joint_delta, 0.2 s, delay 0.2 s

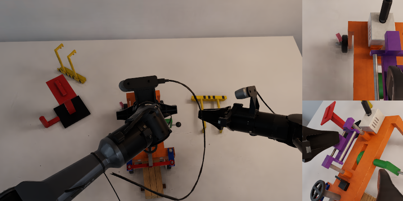R joints -3 93 -51 88 61 -77, 369 -128 184, 42 82 -38, 49 -56 -67, 22. L joints -52 105 -92 38 59 -67, 389 29 192, 64 4 -77, 8 -100 1, 10. Camera 15 26 813, 54 -2 -84, -3 -100 0

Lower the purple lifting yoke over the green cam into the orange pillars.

R500500500500500500501 L502508537520464467498
